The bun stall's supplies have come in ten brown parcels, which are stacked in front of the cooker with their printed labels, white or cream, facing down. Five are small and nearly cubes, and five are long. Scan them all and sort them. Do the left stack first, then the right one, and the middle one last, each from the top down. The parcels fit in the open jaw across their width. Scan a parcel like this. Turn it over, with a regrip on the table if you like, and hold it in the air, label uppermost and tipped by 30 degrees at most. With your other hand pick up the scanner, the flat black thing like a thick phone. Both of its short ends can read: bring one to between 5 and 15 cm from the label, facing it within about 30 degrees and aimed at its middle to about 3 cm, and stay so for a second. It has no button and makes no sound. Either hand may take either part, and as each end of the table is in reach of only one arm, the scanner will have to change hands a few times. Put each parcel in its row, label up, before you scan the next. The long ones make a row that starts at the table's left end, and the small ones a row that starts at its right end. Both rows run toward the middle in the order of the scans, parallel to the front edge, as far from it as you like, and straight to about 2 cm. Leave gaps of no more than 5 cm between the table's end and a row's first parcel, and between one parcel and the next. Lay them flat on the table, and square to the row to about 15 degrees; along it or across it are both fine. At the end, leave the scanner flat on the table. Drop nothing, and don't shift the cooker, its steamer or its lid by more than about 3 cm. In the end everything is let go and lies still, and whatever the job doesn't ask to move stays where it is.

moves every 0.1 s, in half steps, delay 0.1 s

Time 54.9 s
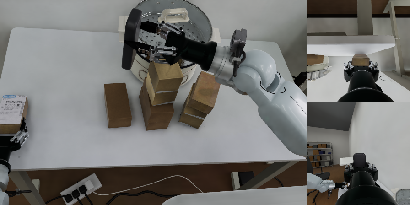C556 R503620376403499525525500597062e641654304 L419720369491524597400499490070e431643228

L500528496
L501526497
L501516502500500500492
L501516502500500500489
L501518502500500500492
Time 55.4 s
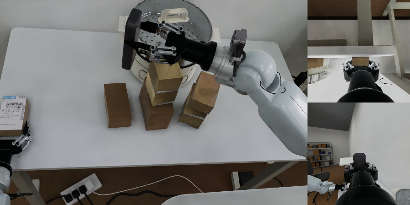C556 R503620376403499525525500597062e641654304 L419725369490526596400500490080e434647228

L503518501e520520499
L504516498e518516496
L502512495
L502512495
L502510495
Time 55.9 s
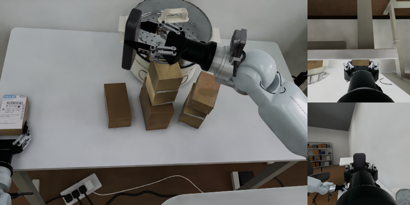C556 R503620376403499525525500597062e641654304 L419726370490525596400500490073e437650228

L502510495
L502510495
L502508495
L503508496
L503506496
L502504499
hold
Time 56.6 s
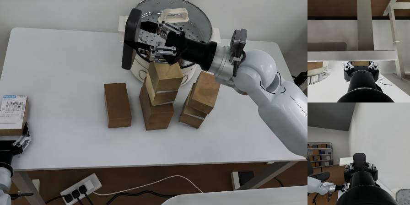C556 R503620376403499525525500597062e641654304 L419727369490525596400500490073e437650228

hold
hold
hold
L502500499500500500510
L502500499500500500510
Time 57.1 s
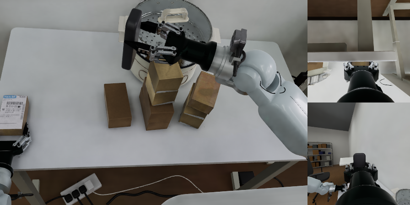C556 R503620376403499525525500597062e641654304 L419727369490526596400500490073e437650228

L500498500500500500508
L497494504
L495492504
L495492504
L495492504
